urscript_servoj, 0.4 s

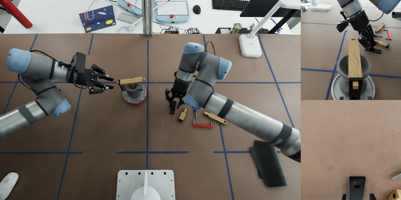R joints 41 -47 68 -91 147 62, 443 -155 22, -52 14 -84, -26 -96 0, 39. L joints -45 -118 -74 -176 -129 -9, 512 164 162, 7 -76 -64, -100 -9 0, 40. Camera 227 -15 696, 35 -1 -94, -1 -100 1
servoj([0.7137, -0.8186, 1.1871, -1.5819, 2.5657, 1.0808]) # right
rq_move(140) # right
servoj([-0.7921, -2.0641, -1.2948, -3.0729, -2.2593, -0.1548]) # left
rq_move(139) # left

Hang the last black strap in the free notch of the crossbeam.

servoj([0.7070, -0.8143, 1.1737, -1.5650, 2.5637, 1.0890]) # right
rq_move(151) # right
rq_move(140) # left
